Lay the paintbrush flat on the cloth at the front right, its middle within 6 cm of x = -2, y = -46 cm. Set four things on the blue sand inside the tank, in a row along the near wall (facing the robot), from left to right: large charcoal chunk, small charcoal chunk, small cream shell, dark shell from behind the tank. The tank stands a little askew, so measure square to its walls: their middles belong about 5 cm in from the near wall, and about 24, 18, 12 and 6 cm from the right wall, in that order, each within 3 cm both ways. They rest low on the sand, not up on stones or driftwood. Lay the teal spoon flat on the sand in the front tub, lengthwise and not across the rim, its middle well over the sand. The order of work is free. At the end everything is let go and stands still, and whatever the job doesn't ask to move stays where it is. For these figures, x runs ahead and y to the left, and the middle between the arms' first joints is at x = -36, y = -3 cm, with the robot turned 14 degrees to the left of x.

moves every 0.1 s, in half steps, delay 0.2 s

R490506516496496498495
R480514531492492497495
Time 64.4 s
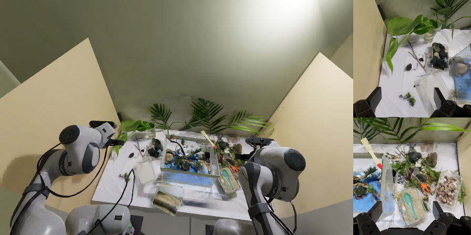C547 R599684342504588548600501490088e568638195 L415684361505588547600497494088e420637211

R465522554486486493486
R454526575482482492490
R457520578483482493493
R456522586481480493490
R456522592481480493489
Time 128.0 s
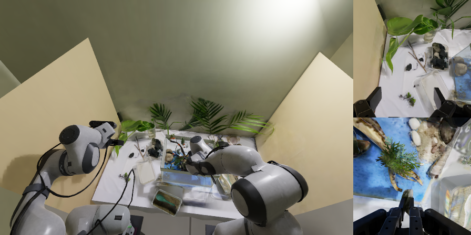C547 R555760347526595482595478524012e570614280 L415684361505588547600497494088e420637211

R508538493504502502490
R510530496505502503490
R511524498505502503490
R511522498507502502490
R511514498507502502490
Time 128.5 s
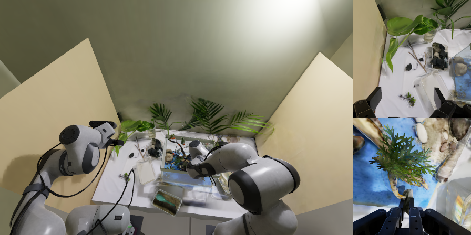C547 R555768345527594481595478523012e570616286 L415684361505588547600497494088e420637211

R510514496507502502490
R510514496
R510516496
R510512496
R509506498
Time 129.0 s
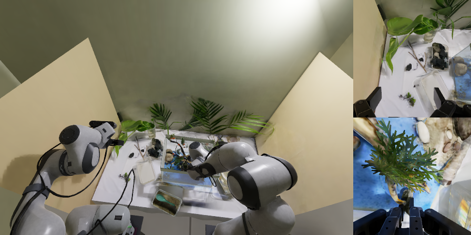C547 R556771345527595482595477522012e571617289 L415684361505588547600497494088e420637211

R509502498
R509498498
R508496501
R508496501
R508496501
R508496501
R508496501
R509496498
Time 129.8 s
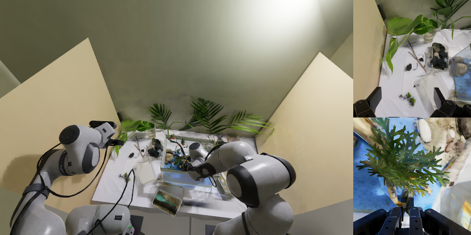C547 R556773345527595482595478522012e571618290 L415684361505588547600497494088e420637211

R506494495
R503492495
R502492496
R500492497
R500496500
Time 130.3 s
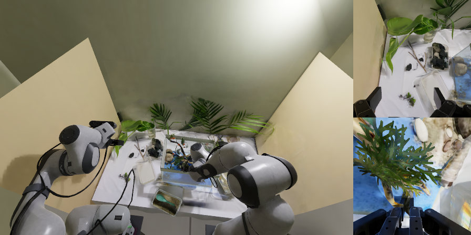C547 R557773345525595483595478521012e571617289 L415684361505588547600497494088e420637211

hold
hold
hold
hold
R500500500497500500514
R498500501497500500513
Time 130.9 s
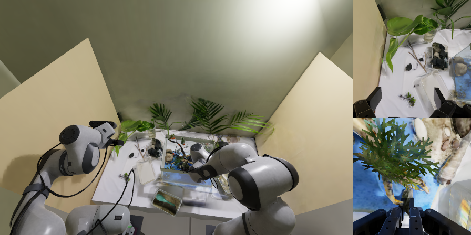C547 R557772345526595484595478521012e571617288 L415684361505588547600497494088e420637211

R498500501497500500513
R498500501497500500505
R498478504
R495458507
R492418512497502500500
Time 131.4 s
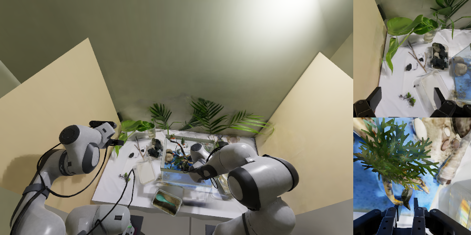C547 R557772345526595484595478521025e571616287 L415684361505588547600497494088e420637211

R488386516498502501500
R484358525501510502500
R483342529505518503500
R482338534508528506500
R483340539509536508500
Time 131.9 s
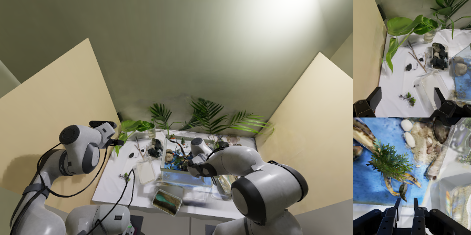C547 R556758349526595485596477515025e570613278 L415684361505588547600497494088e420637211

R489348542509542511500
R497356545509548511500
R513366548509552511500
R524374548506552510500
R548390548505552512507
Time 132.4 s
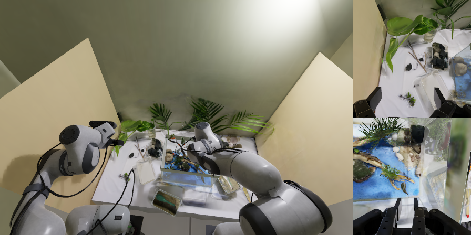C547 R555730357520598490597479490025e571610261 L415684361505588547600497494088e420637211

R566402551505552512507
R579432545503546513511
R584458538502540511505
R583476531499536511500
R551490519497524508500
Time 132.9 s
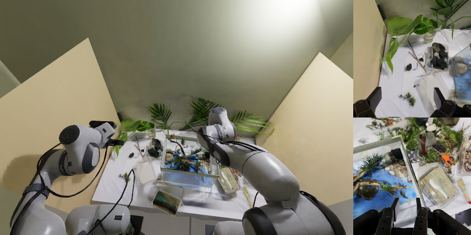C547 R567711367512599493591486460035e572610257 L415684361505588547600497494088e420637211

R547504523498524510500
R549518531498526510500
R563526541499530511500
R568542552501534513506
R568554560502536514506
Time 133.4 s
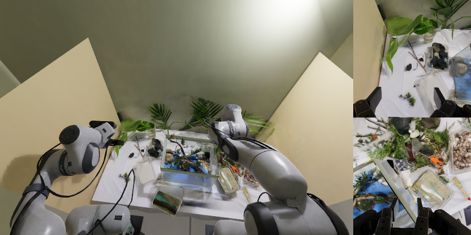C547 R581709369509599494583489445037e574610258 L415684361505588547600497494088e420637211

R561562561502536514505
R553570563502536514500
R548574564501536513500
R544576565501536513500
R543580566499536514500
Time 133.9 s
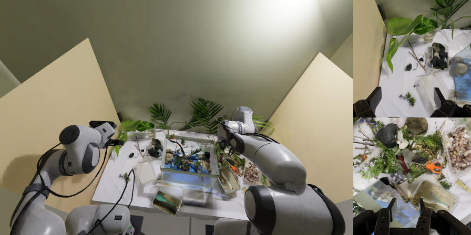C547 R594718376503600495570495428043e577611267 L415684361505588547600497494088e420637211

R543584566499536514500
R543586566499536514500
R530566556499528511500
R529566554501528513500
R532568557501530513500
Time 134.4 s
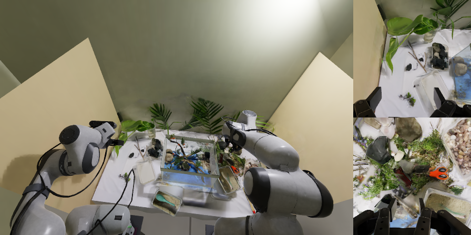C547 R602731384497600496553498415043e582614280 L415684361505588547600497494088e420637211

R537576560501532513500
R531562550501524510500
R532568552499526511500
R535572555501530513500
R539578559499532514500
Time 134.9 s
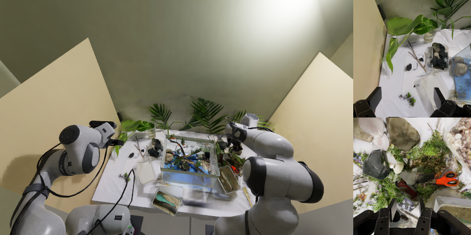C547 R609741390493600498539501408043e586618290 L415684361505588547600497494088e420637211

R532566552499526511500
R531566550499524511500
R525560547499522511500
R524556545499522511500
R523550541501520510500
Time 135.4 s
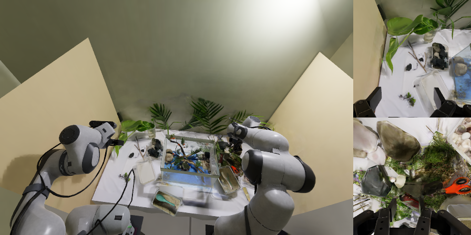C547 R614752396489599499524502403043e590624299 L415684361505588547600497494088e420637211

R520546538499516508500
R516540534499514508500
R514536531499512508500
R511532528499512508500
R510530526499512508500
